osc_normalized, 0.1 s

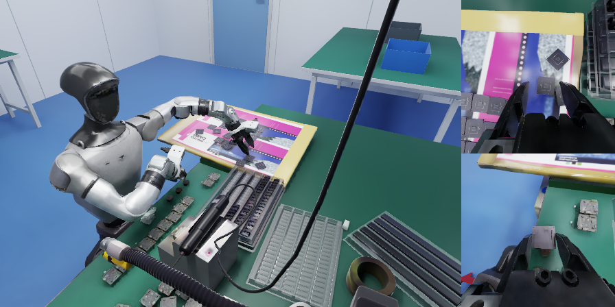R 84 191 69, -25 65 -72, 96 26 -10, 37. L 253 444 86, 55 9 -83, 5 -100 -8, 49. Camera 641 -440 729, -39 72 -57, 88 47 0

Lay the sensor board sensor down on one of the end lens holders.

[-0.002, 0.001, -0.003, 0.000, 0.000, 0.000, 0.35, 0.000, 0.000, 0.000, 0.000, 0.000, 0.000, -0.21]
